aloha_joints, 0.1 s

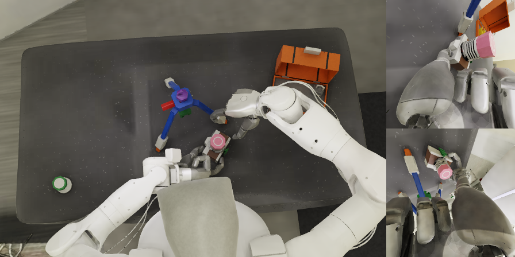R joints 87 -58 -4 98 -100 21 25, 410 -113 174, -25 26 -93, -75 -66 2, 64, tips -56 -60 199, -53 -135 198, -23 -77 97, -4 -81 91, 15 -88 82. L joints 26 -34 31 100 113 -37 7, 360 -59 46, 76 -56 -32, -59 -81 2, 60, tips -51 64 200, -50 137 199, -21 75 100, -1 76 94, 18 83 84. Camera 75 26 1538, 24 -2 -97, -10 -100 0
[0.448, -0.585, 0.547, 1.742, 1.975, -0.654, 0.117, 0.60, -0.051, 0.064, 0.200, -0.050, 0.137, 0.199, -0.021, 0.075, 0.100, -0.001, 0.076, 0.094, 0.018, 0.083, 0.084, 1.515, -1.013, -0.071, 1.707, -1.739, 0.360, 0.444, 0.68, -0.056, -0.060, 0.199, -0.053, -0.135, 0.198, -0.023, -0.077, 0.097, -0.004, -0.081, 0.091, 0.015, -0.088, 0.082]

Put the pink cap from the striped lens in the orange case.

[0.447, -0.580, 0.545, 1.729, 1.963, -0.653, 0.099, 0.44, -0.051, 0.064, 0.200, -0.050, 0.136, 0.200, -0.021, 0.075, 0.100, -0.001, 0.076, 0.094, 0.018, 0.083, 0.084, 1.515, -1.013, -0.071, 1.707, -1.739, 0.360, 0.444, 0.70, -0.056, -0.060, 0.199, -0.053, -0.134, 0.198, -0.023, -0.077, 0.097, -0.004, -0.081, 0.091, 0.015, -0.088, 0.082]
